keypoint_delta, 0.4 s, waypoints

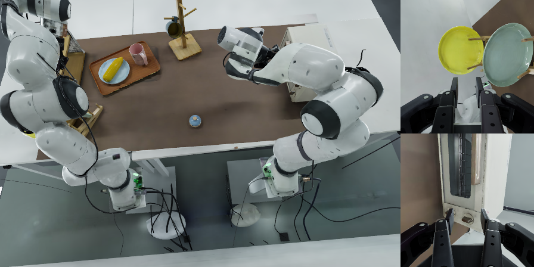R 352 834 692, 82 57 8, 57 -82 6, 44. L -635 745 557, -29 64 -71, 27 76 59, 26. Camera 1065, -1 93 37, 100 2 0

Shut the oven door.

done
